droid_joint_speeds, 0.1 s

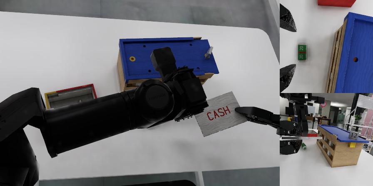R joints 0 -79 32 -101 -119 30 34, 376 -221 137, 44 86 -26, 7 -32 -94, 6. L joints -60 29 -81 -107 138 0 90, 393 24 70, 17 3 -99, 22 -97 1, 75. Camera 151 209 735, 43 -20 -88, -10 -98 17

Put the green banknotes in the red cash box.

[0.00, 0.00, 0.00, 0.00, 0.00, 0.00, 0.00, 1.00, -0.19, -0.13, -0.34, 0.22, 0.12, -0.15, -0.18, 0.15]
